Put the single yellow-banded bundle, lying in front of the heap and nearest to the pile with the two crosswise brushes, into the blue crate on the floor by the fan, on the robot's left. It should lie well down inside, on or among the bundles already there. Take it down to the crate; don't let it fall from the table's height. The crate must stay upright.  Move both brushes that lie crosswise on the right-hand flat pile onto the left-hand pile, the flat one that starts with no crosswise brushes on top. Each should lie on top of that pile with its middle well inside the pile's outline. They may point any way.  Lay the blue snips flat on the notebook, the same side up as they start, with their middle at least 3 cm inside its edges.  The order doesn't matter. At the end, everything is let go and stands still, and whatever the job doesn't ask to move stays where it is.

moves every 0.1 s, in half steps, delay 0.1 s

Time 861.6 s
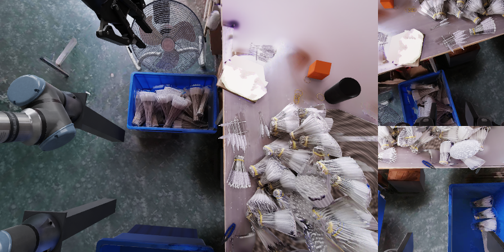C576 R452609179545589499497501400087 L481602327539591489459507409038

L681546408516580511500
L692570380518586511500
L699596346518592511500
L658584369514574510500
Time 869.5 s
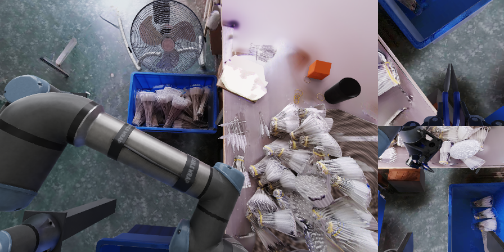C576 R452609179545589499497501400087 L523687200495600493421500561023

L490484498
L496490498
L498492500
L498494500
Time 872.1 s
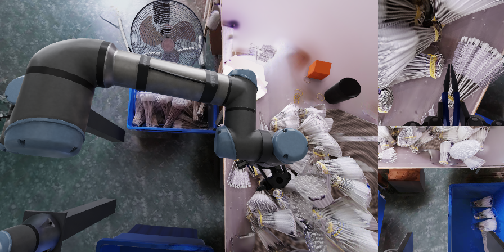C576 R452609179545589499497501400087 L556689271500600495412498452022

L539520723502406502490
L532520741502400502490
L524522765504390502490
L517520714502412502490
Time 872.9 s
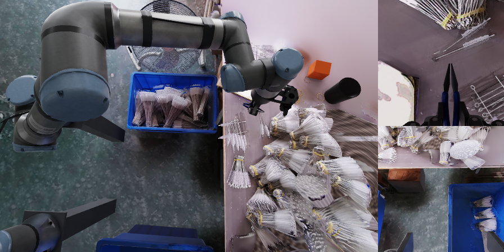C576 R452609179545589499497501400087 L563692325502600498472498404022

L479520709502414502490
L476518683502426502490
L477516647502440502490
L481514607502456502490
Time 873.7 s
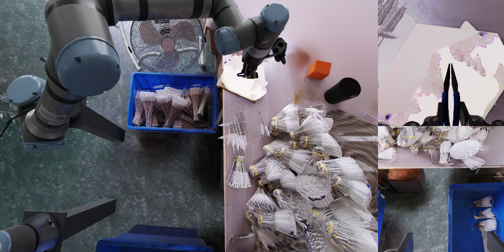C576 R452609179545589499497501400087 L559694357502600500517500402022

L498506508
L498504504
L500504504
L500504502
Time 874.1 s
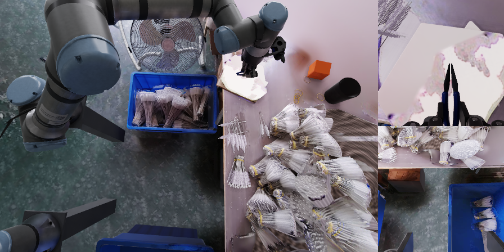C576 R452609179545589499497501400087 L559694358502600500518500402022

hold
hold
hold
hold
hold
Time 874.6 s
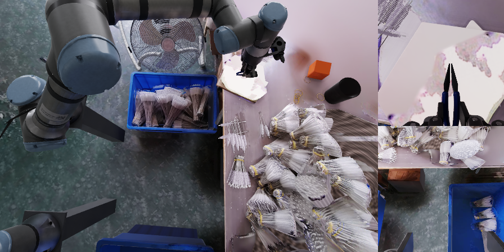C576 R452609179545589499497501400087 L559695358502600500518500402022

hold
L500508500
L500516500
L500526498
L498532498
L498538498
L498538498
L498536498
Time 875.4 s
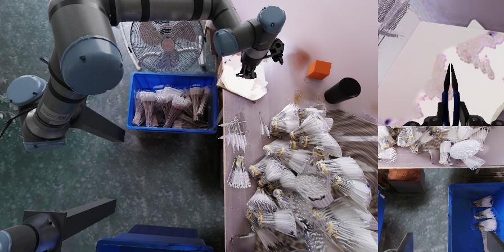C576 R452609179545589499497501400087 L559699358502600500518500402022

L498526498500500500516
L498518500500500500516
L498510500500500500516
L500506500500500500516
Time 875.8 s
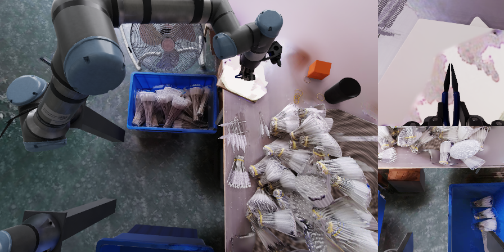C576 R452609179545589499497501400087 L559702358502600500518500402029

L500492500500500502509
L500478498
L500466498
L500456500
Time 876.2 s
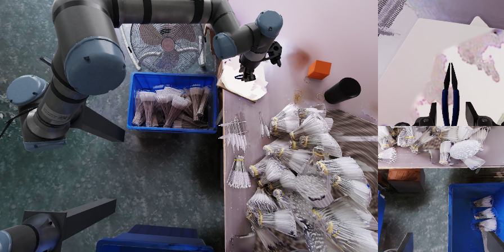C576 R452609179545589499497501400087 L559701358501600500518500402038

L500450498500500500486
L500444500500500498486
L500454500500500498486
L500466500
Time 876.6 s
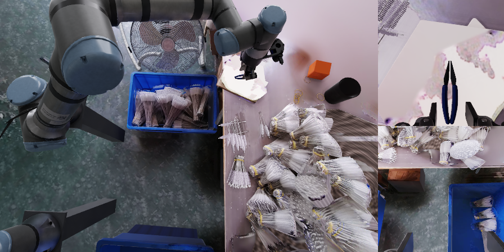C576 R452609179545589499497501400087 L559697358501600500518500402025

L502476500
L502484500
L502488500
L500490500
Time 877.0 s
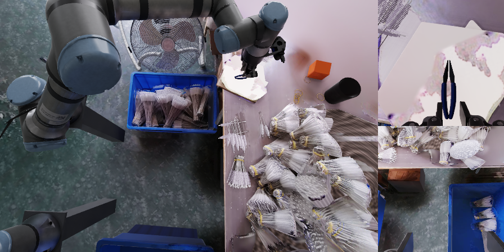C576 R452609179545589499497501400087 L559694358502600500518500402024

L500494500
hold
hold
hold
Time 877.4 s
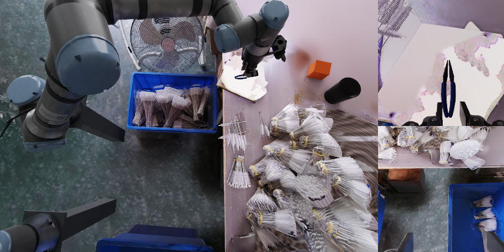C576 R452609179545589499497501400087 L559693358502600500518500402024

hold
L495504474
L477510407
L450516317
L413522233500500502500
L421518268
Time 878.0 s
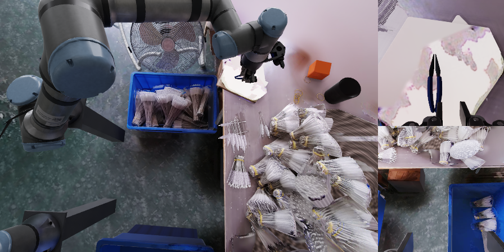C576 R452609179545589499497501400087 L555695345502600500518499402024

L394522245
L416518317
L402520315500502502500
L411516347
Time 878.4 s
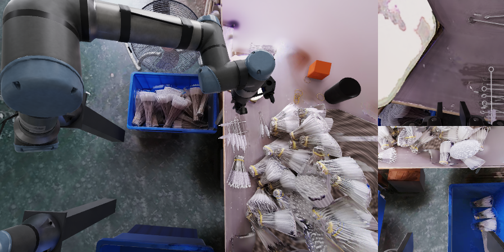C576 R452609179545589499497501400087 L544697317501600500518500402024

L430512386
L454508425
L475504459
L487502480
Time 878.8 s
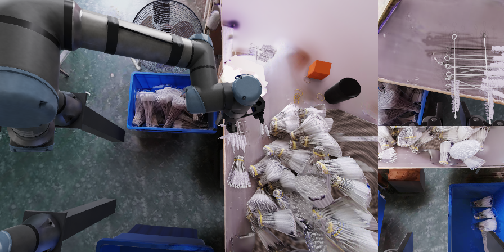C576 R452609179545589499497501400087 L536698304500600500517500402024

L494502490
L498502494
hold
hold
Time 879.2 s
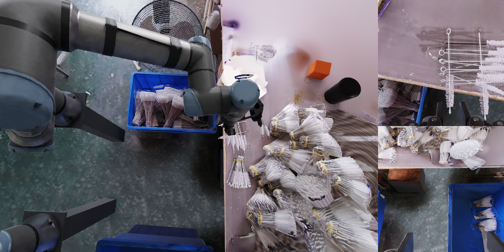C576 R452609179545589499497501400087 L536698303500600500517500402024

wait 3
L500508502
L500518502
L498526502
L496536502
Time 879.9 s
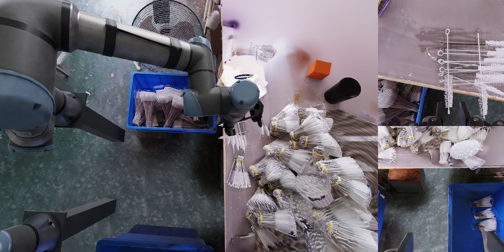C576 R452609179545589499497501400087 L536699303501600500517500402024

L496542502
L498546502
L498538502
L498528502500500502476
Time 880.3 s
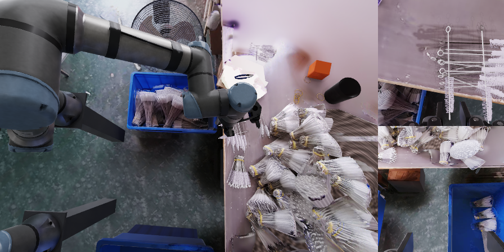C576 R452609179545589499497501400087 L536704303501600500517500402024

L498518502500500502476
L498510502500500502476
L498506502
L500504502500500500490
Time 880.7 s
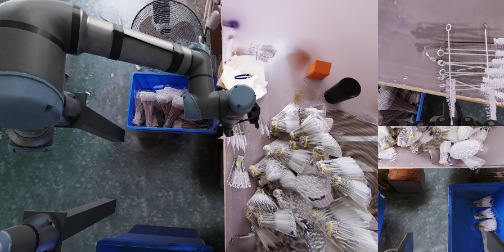C576 R452609179545589499497501400087 L536705303500600500517500402010

L500504502500500500490
L500502502500500500490
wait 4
L500488500
L500476500
L500464500
L500454500
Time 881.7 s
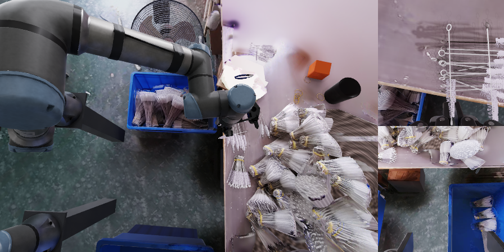C576 R452609179545589499497501400087 L535705303500600500517500402010

L502446500
L502446500
L502444500
L502444500
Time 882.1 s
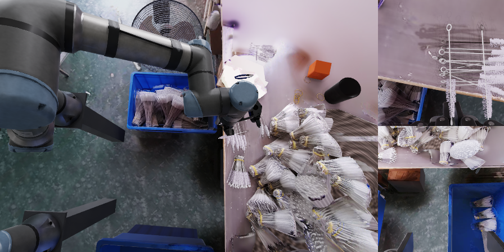C576 R452609179545589499497501400087 L535700303500600500517500402010

L502456500
L502468500
L502478500
L502486498
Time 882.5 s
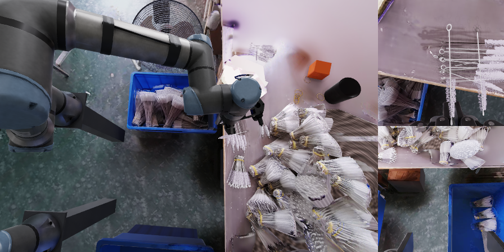C576 R452609179545589499497501400087 L535695303500600500517500402010

L502490498
L500494498
hold
hold
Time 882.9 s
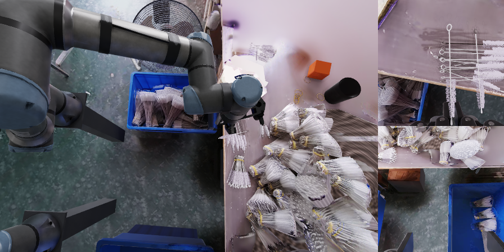C576 R452609179545589499497501400087 L536694303500600500517500402010

hold
L500504500
L500504500
L500504500
L500504500
L500504500
hold
L508504512
L537502543500494500490
L577500592500486498490
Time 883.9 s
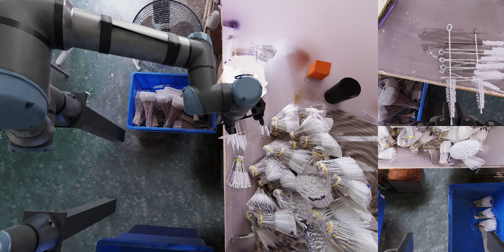C576 R452609179545589499497501400087 L536694303500600500518500402010

L619498654500478496490
L649500715502470494490
L624502684502474496490
L629506724502470494490
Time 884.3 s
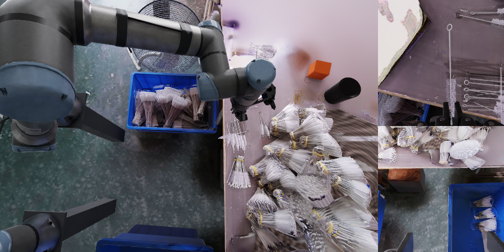C576 R452609179545589499497501400087 L550694322502600500527500404010

L624510758502466494490
L597508713502472496490
L590514745502468496490
L576516758502468496490
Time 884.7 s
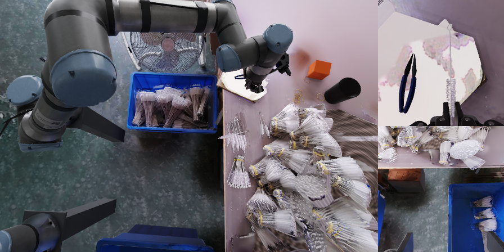C576 R452609179545589499497501400087 L564696348504600501538500408010

L555514708502474496490
L545516713502474496490
L530516693502476496490
L521514659502480496490
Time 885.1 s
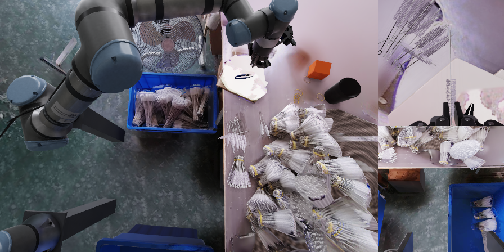C576 R452609179545589499497501400087 L571698375505600503548500413010

L512510616502486498490
L506506572502492498490
L503502540
L501500520
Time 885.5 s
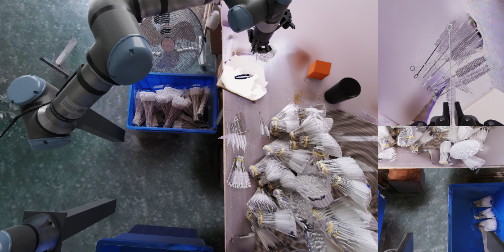C576 R452609179545589499497501400087 L573699388506600504553500415010

L500498512
L500498508
L500498504
L500498502
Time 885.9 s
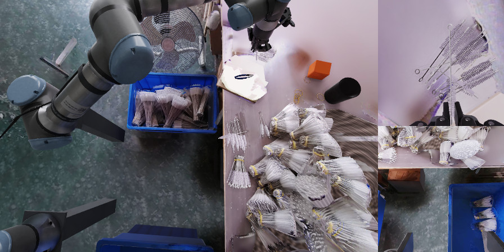C576 R452609179545589499497501400087 L573699389506600504554500416010

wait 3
L498504498
L498510498
L498516498
L498520498
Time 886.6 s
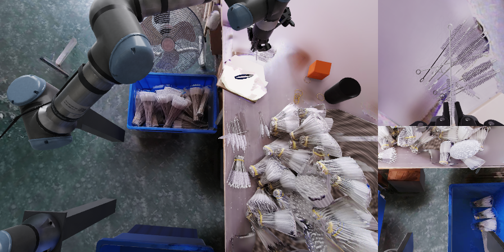C576 R452609179545589499497501400087 L573700389506600504554500416010

L500526500
L500532500
L502534500
L502526500498500500514
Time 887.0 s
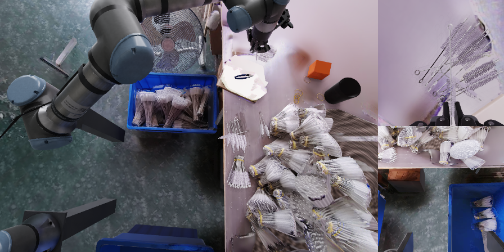C576 R452609179545589499497501400087 L573702389506600504554500416010

L500518500498500500514
L500512500498500500514
L500506500500500500514
L500492500500500500505
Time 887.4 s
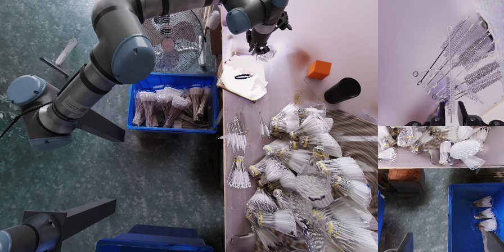C576 R452609179545589499497501400087 L573704389506600504554500416024

L500480498
L500468498
L500456498
L502448500
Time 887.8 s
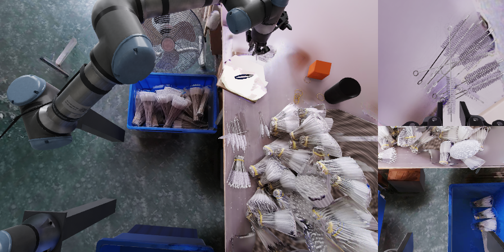C576 R452609179545589499497501400087 L573703389506600503554500416024

L502444500
L502456500
L502466500
L500478500
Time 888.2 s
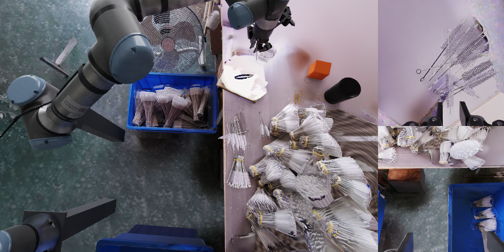C576 R452609179545589499497501400087 L573698389506600503554500416024

L500484498
L500488498
L500490498
L500494498
